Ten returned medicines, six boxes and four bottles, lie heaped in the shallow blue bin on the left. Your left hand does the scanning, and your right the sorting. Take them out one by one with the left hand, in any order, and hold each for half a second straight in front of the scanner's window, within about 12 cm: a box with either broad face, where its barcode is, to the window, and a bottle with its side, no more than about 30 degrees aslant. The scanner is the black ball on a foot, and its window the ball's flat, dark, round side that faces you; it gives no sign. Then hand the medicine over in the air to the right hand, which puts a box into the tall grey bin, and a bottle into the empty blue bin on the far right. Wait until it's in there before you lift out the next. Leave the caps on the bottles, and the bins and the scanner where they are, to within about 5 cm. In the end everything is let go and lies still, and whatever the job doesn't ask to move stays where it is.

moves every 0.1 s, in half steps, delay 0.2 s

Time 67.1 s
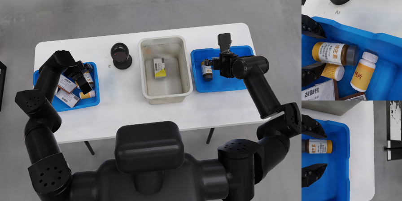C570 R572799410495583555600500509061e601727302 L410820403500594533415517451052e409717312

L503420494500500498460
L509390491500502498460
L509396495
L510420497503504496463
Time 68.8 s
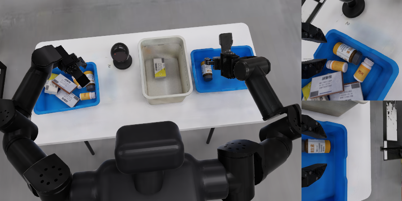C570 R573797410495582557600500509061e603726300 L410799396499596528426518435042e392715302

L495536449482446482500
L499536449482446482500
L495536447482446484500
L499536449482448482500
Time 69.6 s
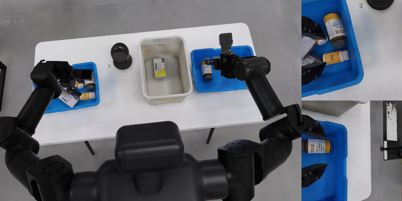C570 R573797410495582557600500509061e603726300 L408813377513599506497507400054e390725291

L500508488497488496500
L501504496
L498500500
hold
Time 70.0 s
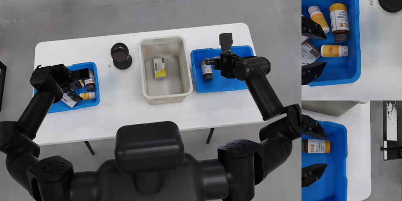C570 R573797410495582557600500509061e603726300 L408815373517598503512501401054e390728288

hold
L496518499
L496536499500498500500
L503552496
L506556497
L506546497
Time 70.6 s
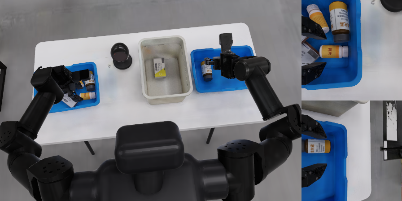C570 R573797410495582557600500509061e603726300 L408820373517598504513502401054e391729289

L504536497
L500520498498500500460
L500508498498500500460
L500500502500500500460
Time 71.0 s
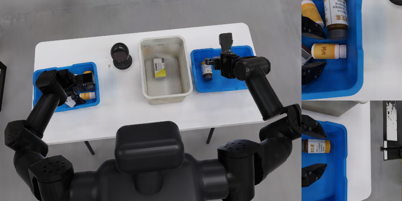C570 R573797410495582557600500509061e603726300 L409828373517598504513501401049e395731291

L502500502500500500466
L500500502500500500466
L500498502500500500466
L500480500
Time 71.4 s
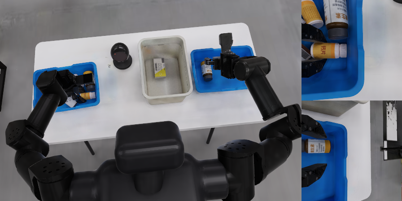C570 R573797410495582557600500509061e603726300 L409828373517598503513501401035e395731291

L498460500
L494420501
L494392501
L497402506
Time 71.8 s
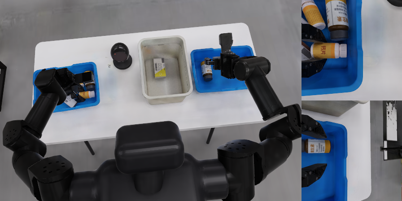C570 R573797410495582557600500509061e603726300 L409823372517598502513500401035e393730290

L501424506
L500462502
L499484504
hold
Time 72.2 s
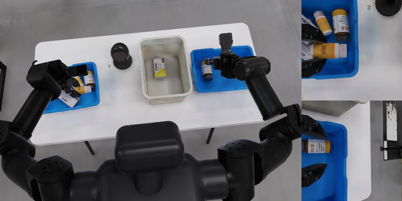C570 R573797410495582557600500509061e603726300 L408806372517598503513500401035e387725287

hold
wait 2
L517492510510502501490
L537486523522504503490
L573476542538508505490
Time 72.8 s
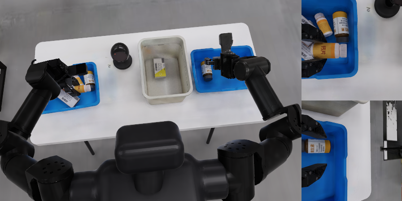C570 R573797410495582557600500509061e603726300 L408805373517598504513502401035e386725287

L596470553549510508490
R488494496500496502500 L617468560556512507490
R479486493500494502500 L625474559558512508490
R458474484499488504500 L624492557556512507490
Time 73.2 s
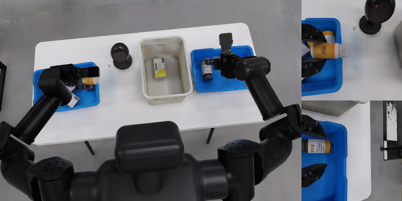C570 R572797410495582557600500509061e603726300 L422799384513594533508532406035e387728283

R444464481499482506500 L622508552554512507490
R432456477499478506500 L590518536540510505490
R424448478499476508500 L562520522526506503490
R418444477499476508500 L524512513512502504490
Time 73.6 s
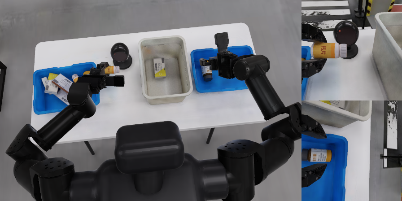C570 R564792406487582556598503519061e604725300 L445796397512574567499567426035e395737282

R423444476499476508500 L512508500
R421444475499476508500
R421446475499476508500
R417446475501474508500
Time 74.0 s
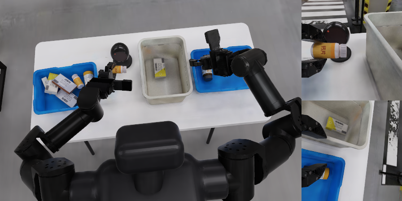C570 R548782401473582551593509535061e604722302 L451798399512568572496573431035e399740283

R415446473501474508500
R415448473499474508500
R415448473499474508500
R415448473499474508500 L500480498500506500490
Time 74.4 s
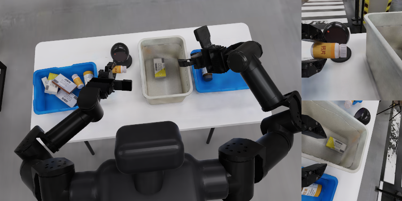C570 R532771396460580545585514550061e602720306 L451798399512568572496573432035e399740283

R415450473499474510500 L503460492500512500490
R413452472499474510500 L512418485502524502490
R415456471499474508500e481470536 L519394478499532504490
R411460470499472508500e481466538 L533376480501538504490
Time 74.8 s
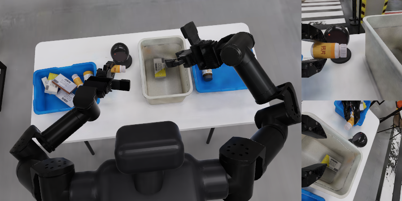C570 R516761390448578536574520564061e598718313 L451793397516569571491572431035e395737282

R417464473499474506500 L549376478501544504490
R421468473499476508500 L575396482499546504490
R427472474499478508500 L588414487499544504490
R450482481499484504500e483476522 L578444490500534502490e519492537
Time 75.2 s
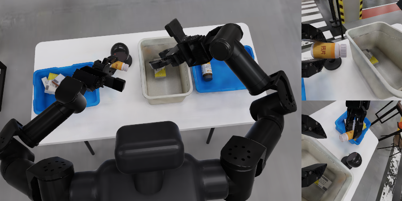C570 R498753384438574525560524577061e593714319 L458771392532571563470570436035e386727284

R462488485498488502500e492474517 L555464495502524502490e518498529
R486496496 L526486499500512502490
R494500499 L510492501
L504500499
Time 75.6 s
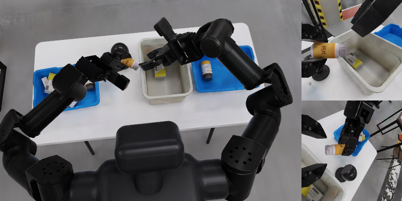C570 R489750381434573517551527582061e589711323 L471761390543572554455569444035e388724290

L506500497
L506502497
L506502497
L504500497
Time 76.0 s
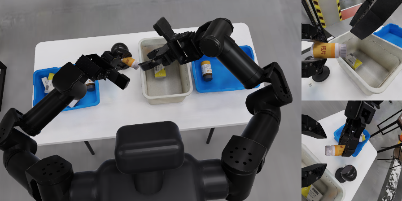C570 R489750381434573517551527582061e589710324 L472760391543572554454569444035e388724291

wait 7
R488512502502498502500
R475524507
R455548506500496502500
R444562511
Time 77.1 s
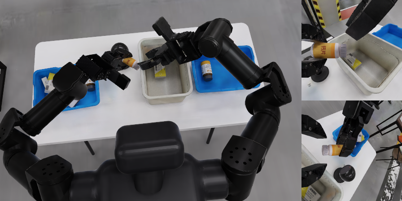C570 R487751382433572518550526583061e588711324 L472760390544572554454569444035e388724291

R453556504
R470540500
R488518502500500502460
R496508497500500502460
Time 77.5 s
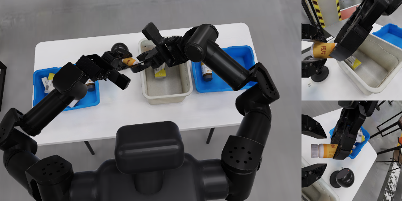C570 R478760384432571517548527584061e582715325 L472760390544572554454569444035e388724291

R502504498500500500460
R502502498500500500465
R502502498500500500465
R502502498500500500465
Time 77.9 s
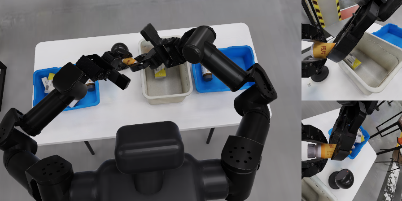C570 R476761384431571517548527584036e581716325 L472761390544572553454569444035e388724291

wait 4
L500500502500500500518
L500500502500500500518
L498500502500500500516
L498500500500500500507
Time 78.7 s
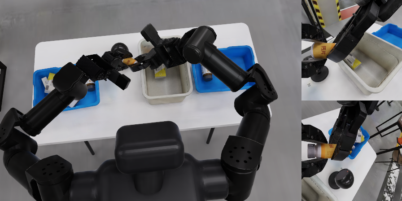C570 R476762384431571517548527584036e581716325 L472761390544572553454569444040e389724291

hold
hold
hold
hold
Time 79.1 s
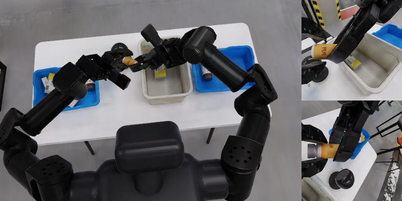C570 R476762383431571516548527584036e581716325 L473760390544572553454569444052e388724291

L493492493
L488482486
R522502505500506498490 L473466474
R543506508501512496490 L463454463
R583514515501522492490 L439486472494496513524
R609518518499528490490 L423526484488492527524
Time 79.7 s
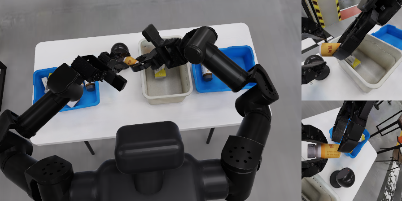C570 R479762384432571519550526582036e583716324 L469756386544572553454569444052e385722288

R626522523501532490490 L420550498486492530518
R626522521501534490490 L419558503486492530507
R629522519501534490490 L417564505486490532500
R628520521501534490490 L419564503486490532500
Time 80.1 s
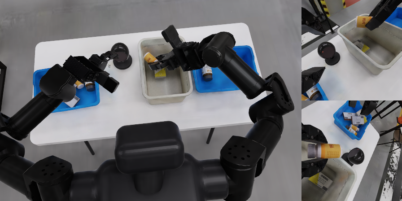C570 R502766388443576532568522570036e594717316 L454761383529583548446556437075e381718286

R630522521502534488490e545504449 L425564504486492530500
R629522519502534488490e539502453 L423564504486492530500
R627526517501532490490 L421564504484492530500
R629528519501532490490 L423564504484492530500
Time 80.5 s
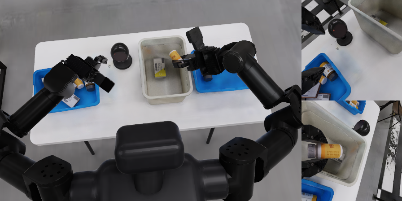C570 R528770393459579545584514552036e605716306 L438774384506591541440536428076e383717289

R627542519499532490490 L421562506486492532500
R625550518499532490490 L421564502484492532500
R617568515499528490490 L421564502484490532500
R611578513501524492490 L419562503486490532500e533518527
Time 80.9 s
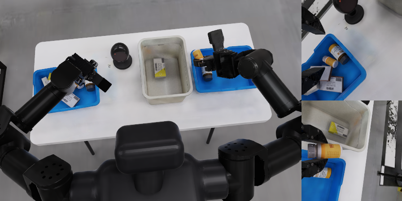C570 R554776397475581553595508532036e612715298 L422787384483594530439514422076e386718293

R600594507499520494490 L421562502484492530500
R595604502499520494490e492534481 L419566499484490530500
R571616493499516496490e484544482 L423558502486492530500
R552624485498512498490 L431550501486492526500
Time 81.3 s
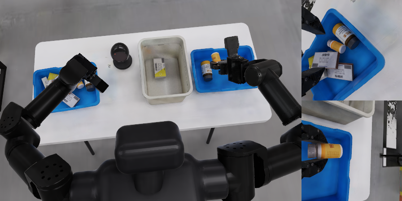C570 R576791401490581557599501516036e614716293 L406799385461590518443492418076e393721298

R527620479498506500490 L449536501489494519500
R507612475 L464524501494496513500
R498582482 L480510501497498508500
R499556490 L492502501
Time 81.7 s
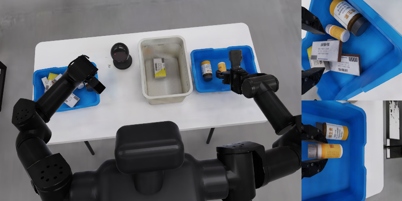C570 R585814399495581558600500510036e610724290 L394809385447584509449477417076e400723304

R500538498 L499498504
R498536500
R498522500500500500514
R496508499500500500512
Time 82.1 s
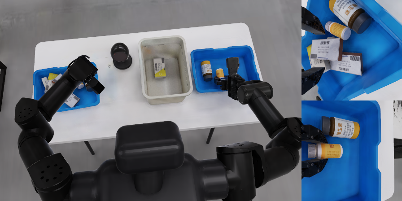C570 R585825397495582557600500509036e607729290 L393810385445583508451475417076e402723305

R498500502500500500511
R498502502500500500505
hold
R496504497
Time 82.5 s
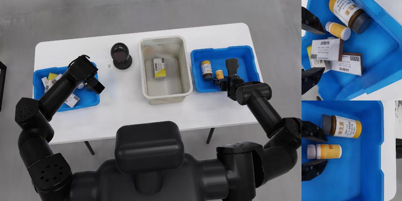C570 R585826397495582557600500509046e606730291 L393810385445583508451475417076e402723305

R496502499
hold
hold
hold
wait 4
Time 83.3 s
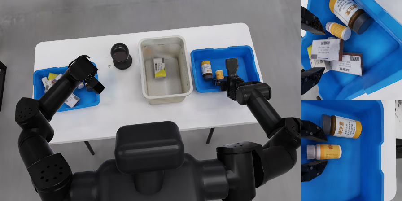C570 R585826397495582557600500509047e606730291 L393810385445583508450475417076e402723305

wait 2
R500474500 L497516496
R500450500 L493532493
R504406513 L483544492
R502380518 L474546497
R500386528 L474538497
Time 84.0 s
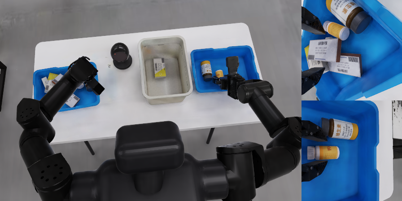C570 R585820397495582557600500509047e608727291 L392813385445583509450476417076e404724305

R499414526 L480530497
R500460512 L490516497500500502460
R503482508 L496506497500500502460
L500504498500500500460
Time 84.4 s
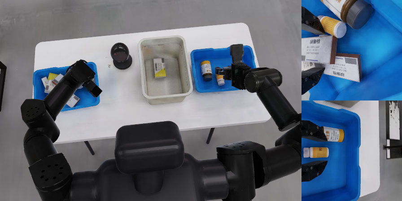C570 R584802401494582557600500509047e612721291 L388820385445583508450475417072e407726306

L501504496498498500460
L501504496500498498460
L500502498500500498460
L502486498
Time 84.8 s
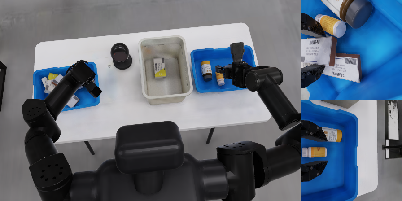C570 R584801401494582557600500509047e612720292 L387820385444583508451475417061e407726306

L506470497
L516434498
L524408501
L524416505
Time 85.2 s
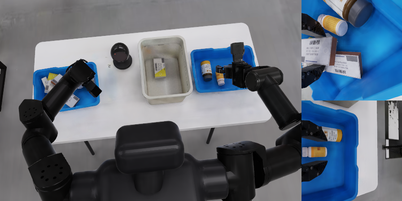C570 R585801401495582557600500509047e612720292 L388816384444583507451474417061e404725305

L520436505
L508468501
L504488503
hold
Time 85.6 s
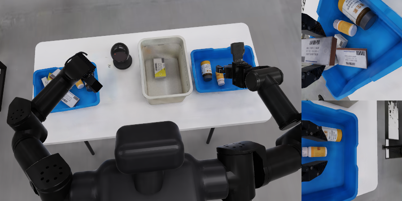C570 R585801401495582557600500509047e612720292 L392801384444583508450474417061e398721303

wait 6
L516500504508504499490
L531500508519508496490
L565498515535516493490
L586496519548522490490
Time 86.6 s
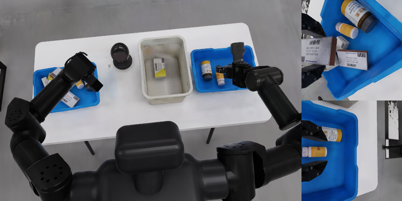C570 R585801401495582557600500509047e612720292 L393800385445583513449479416061e396721301

L605498516552528489490
L605498514554528489490
L605502512552526489490
L603502512552526489490
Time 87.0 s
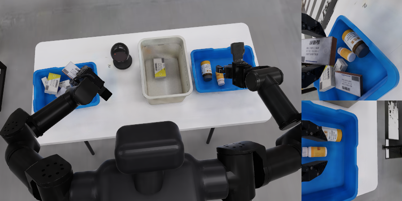C570 R585801401495582557600500509047e612720292 L410798390455574549436512424061e392726292

L605506514552526489490
L603510512552526489490
L599516511552524489490
L595518511552524491490
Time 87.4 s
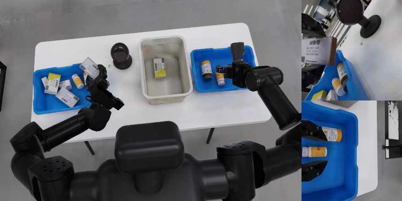C570 R585801401495582557600500509047e612720292 L431795395473550582426544449061e396736285

R486494498499500506537 L591522510551522493490
R474486497496498512537 L585522511549520492490e628566480
R452474494495496520529 L559522508535514495490
R434462493496496528511 L531520506523508497490
